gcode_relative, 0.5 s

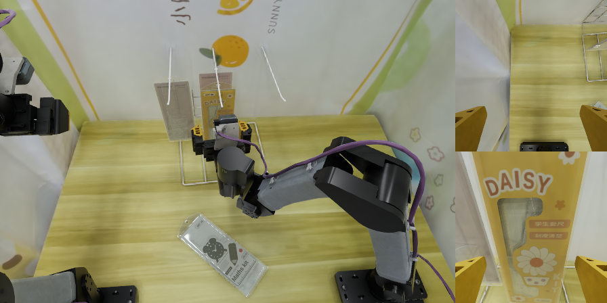R 377 27 162, 99 10 -1, 10 -99 -2, 93. L 271 376 315, 47 1 -88, 1 -100 0, 93. Camera -73 52 709, 56 -6 -83, -7 -100 3

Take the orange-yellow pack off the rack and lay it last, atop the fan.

T1 G91 G1 X11.8 Y1.6 Z0.0 A0.4 B-0.6 C-1.4 S90.2
